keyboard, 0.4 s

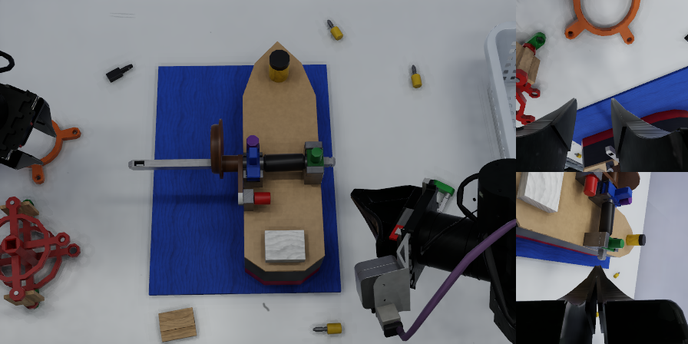R 123 711 249, -85 40 35, -17 -82 54, 0. L -269 751 335, -2 98 17, 37 -15 92, 34. Camera 860, 1 93 37, 100 -1 0

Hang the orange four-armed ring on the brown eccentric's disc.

L> a43 f15 w15 k4 q10 l5 x1
